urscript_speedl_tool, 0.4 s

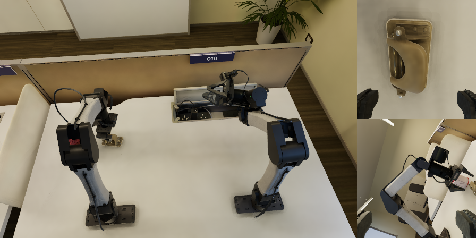R 110 653 539, -99 -13 7, -10 94 33, 74. L -335 894 492, 0 100 -3, 8 3 100, 71. Camera 969, -1 84 53, 100 1 0

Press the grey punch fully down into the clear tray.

speedl(in_tool([0.000, 0.000, 0.000, 0.00, 0.00, 0.00]), a=5) # right
rq_move(22) # right
speedl(in_tool([-0.001, 0.001, -0.015, 0.00, 0.01, 0.00]), a=5) # left
rq_move(30) # left
